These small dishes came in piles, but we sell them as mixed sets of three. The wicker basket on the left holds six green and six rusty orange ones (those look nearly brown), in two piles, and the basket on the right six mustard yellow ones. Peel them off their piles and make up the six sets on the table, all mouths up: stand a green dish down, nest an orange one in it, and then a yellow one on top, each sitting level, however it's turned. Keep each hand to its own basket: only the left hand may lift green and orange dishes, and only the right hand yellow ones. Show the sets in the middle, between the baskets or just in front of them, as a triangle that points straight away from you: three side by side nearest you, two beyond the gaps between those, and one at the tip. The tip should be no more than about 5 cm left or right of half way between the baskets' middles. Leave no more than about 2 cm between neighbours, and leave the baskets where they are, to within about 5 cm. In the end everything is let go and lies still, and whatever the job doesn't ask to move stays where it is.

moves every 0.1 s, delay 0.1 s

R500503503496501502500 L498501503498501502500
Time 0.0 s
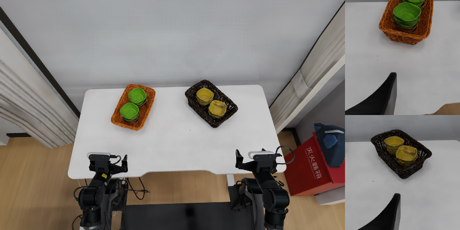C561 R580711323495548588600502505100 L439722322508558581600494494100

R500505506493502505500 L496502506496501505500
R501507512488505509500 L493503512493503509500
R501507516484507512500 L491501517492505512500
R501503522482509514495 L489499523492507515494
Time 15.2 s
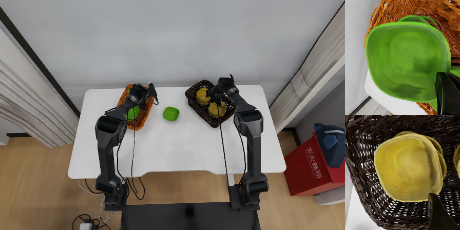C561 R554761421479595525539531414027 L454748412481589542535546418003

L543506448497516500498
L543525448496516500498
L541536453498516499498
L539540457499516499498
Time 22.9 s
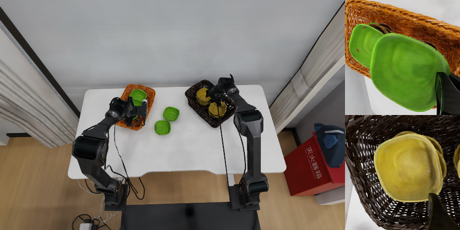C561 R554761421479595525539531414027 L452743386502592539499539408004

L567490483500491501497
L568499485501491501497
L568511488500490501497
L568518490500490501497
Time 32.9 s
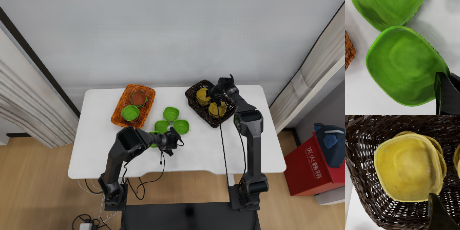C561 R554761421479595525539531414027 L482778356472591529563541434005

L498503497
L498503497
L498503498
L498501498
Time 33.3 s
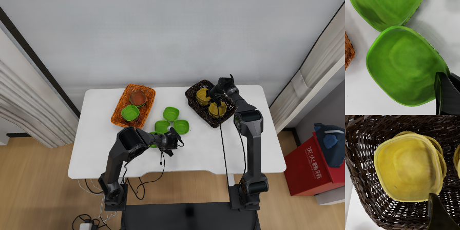C561 R554761421479595525539531414027 L482779356471591529563541434005

hold
hold
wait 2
L499507501499500501495
L499515502499500503495
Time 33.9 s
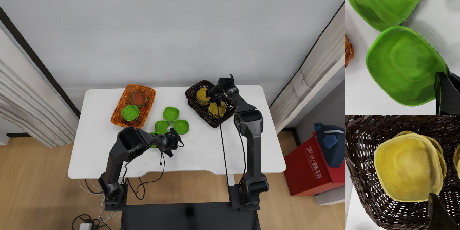C561 R554761421479595525539531414027 L482779355471591529562541433005

L500514502
L502509503
L504503504
L505501504
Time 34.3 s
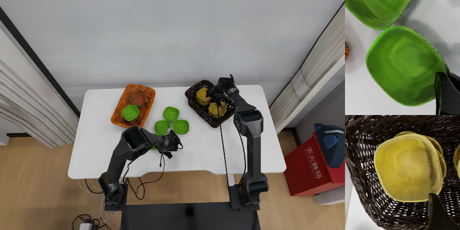C561 R554761421479595525539531414027 L480783355467590527560543433005

L506499504501500498514
L506498504501500497511
L504486503500500498508
L502473502500501498500
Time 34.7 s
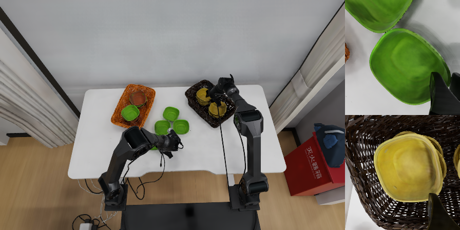C561 R554761421479595525539531414027 L481783355468590528561543433015

L489458511500506499500
L475450519500510499500
L459456529500514500500
L448465534500516501500
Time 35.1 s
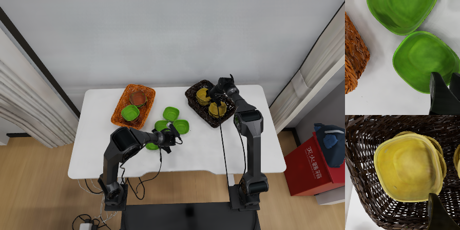C561 R554761421479595525539531414027 L479770360473591532557542429015

L444475538500519501505
L445480541500521500505
L447485543501522499506
L447488544501521499500
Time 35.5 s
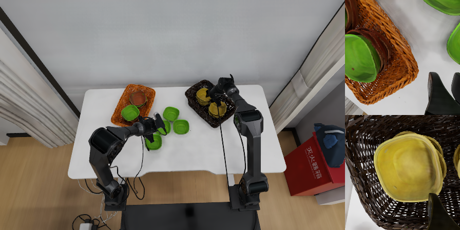C561 R554761421479595525539531414027 L460762373478591536543542420020

L454494538501517499500
L461498534501514498500
L475502527501509498500
L484508521501505498500
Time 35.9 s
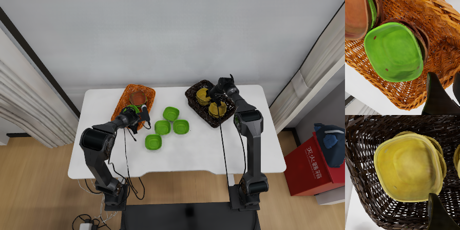C561 R554761421479595525539531414027 L444761385485591538528541413023

L493507512
L497503507
L500500504
L500499503
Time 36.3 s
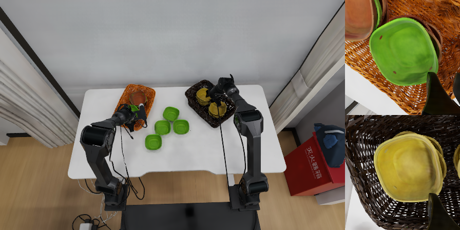C561 R554761421479595525539531414027 L441763388487591538525541412023

L501499503
L501499502
L501499502
hold
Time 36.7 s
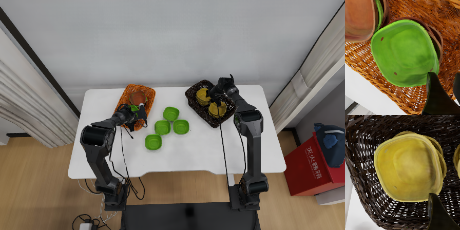C561 R554761421479595525539531414027 L442763389488591539526541412023

hold
hold
hold
hold
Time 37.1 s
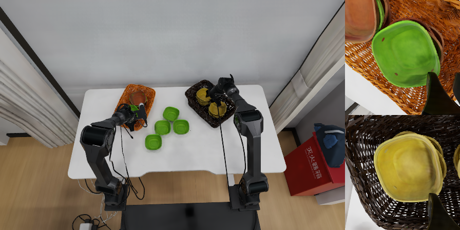C561 R554761421479595525539531414027 L442762389488591539526541412023

L497511504500501499500
L495521508501502498500
L495521508
L497516505
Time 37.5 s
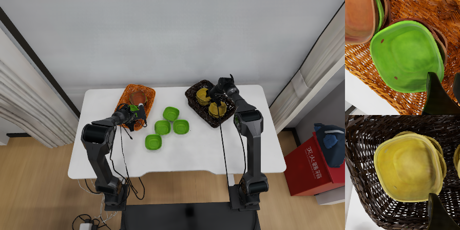C561 R554761421479595525539531414027 L441766391490591540527541413023

L498509501
L499505499
L499502498
L499502498
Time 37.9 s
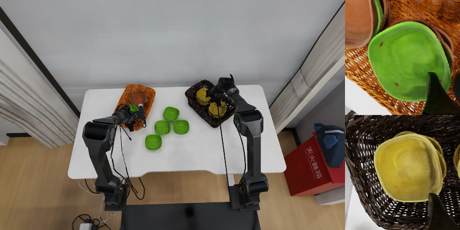C561 R554761421479595525539531414027 L440769392491591540526541413023

L500501497499500500487
L500501497499500500487
L500501497499500500483
L499501498500500500489
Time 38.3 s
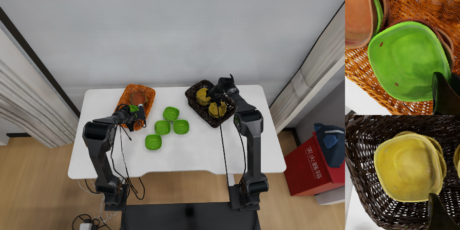C561 R554761421479595525539531414027 L440769392491591540526541413007

L500501498
L500501498
L499501498
L499500498
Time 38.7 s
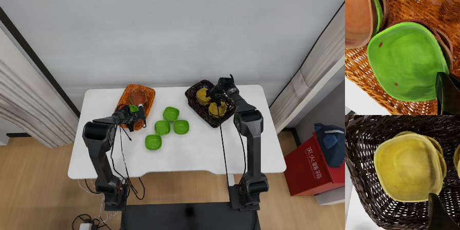C561 R554761421479595525539531414027 L441769392491591541526541413002

L499500498
L500483496
L501466495
L508446489499502501498
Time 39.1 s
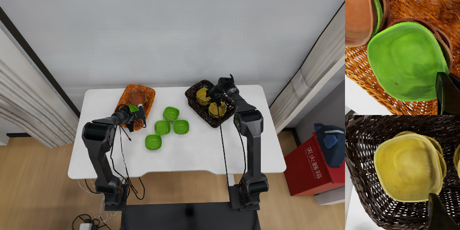C561 R554761421479595525539531414027 L440767391491591540526541413002

L517434485500504500498
L533437475501507500498
L543446466501507500498
L553463459500508500498
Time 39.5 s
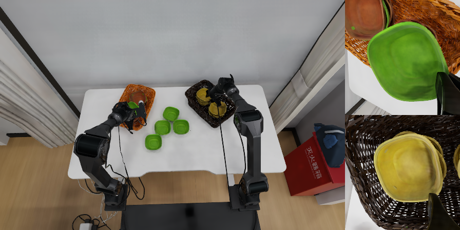C561 R554761421479595525539531414027 L446749384491591540522541411002

L557477455500507500498
L560492456499507500498
L562501458500507501498
L562512462500507501498
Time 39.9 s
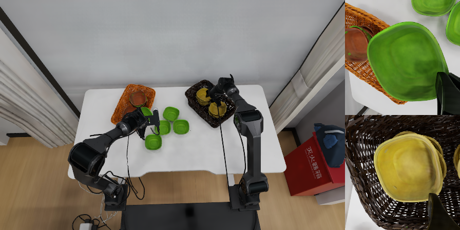C561 R554761421479595525539531414027 L465743369494592539513540409002

L562521466501507501498
L559534471500507501498
L556542476500507501498
L549552483501507500498
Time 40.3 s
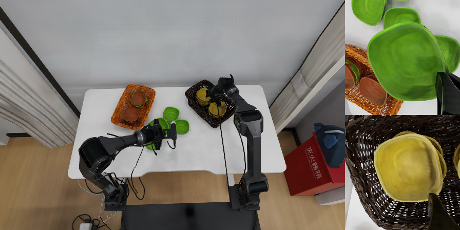C561 R554761421479595525539531414027 L484751358495592539505539408002

L543559487501507499498
L531556493501505498498
L522550496501505498498
L514536499501503498498
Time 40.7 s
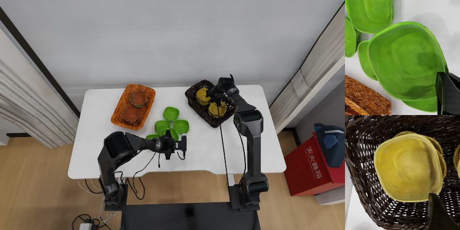C561 R554761421479595525539531414027 L495770353497592539499539408002

L510526499501502498498
L508513500
L507505500
L506501500
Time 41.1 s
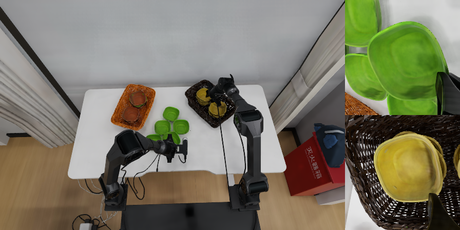C561 R554761421479595525539531414027 L497779353498592540498540408002

L506500500
L506500499
L505500499
L505499500
